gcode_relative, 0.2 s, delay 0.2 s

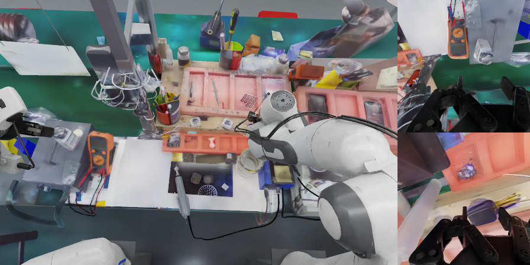R 543 -221 89, 23 -7 -97, 34 94 2, 54. L 356 487 384, 31 -5 -95, 16 99 1, 67. Camera 74 35 1075, 39 0 -92, 4 -100 2

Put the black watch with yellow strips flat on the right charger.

T1 G91 G1 X1.3 Y0.4 Z0.2 A0.1 B-0.1 C-0.1 S64.7
T2 G91 G1 X0.0 Y0.0 Z0.0 A0.0 B0.0 C0.0 S67.6
